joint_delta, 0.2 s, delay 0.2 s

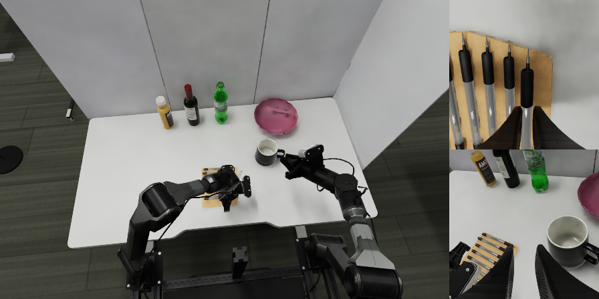R joints -9 57 -30 71 44 -75, 270 -210 249, 70 56 -44, 48 -83 -29, 17. L joints -57 116 -75 9 53 29, 224 3 43, 6 6 -100, -100 3 -6, 8. Camera -133 16 1063, 49 -2 -87, -8 -100 -2

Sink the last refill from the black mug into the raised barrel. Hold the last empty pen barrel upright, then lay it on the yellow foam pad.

R500498498500498502499 L499501500500502502492
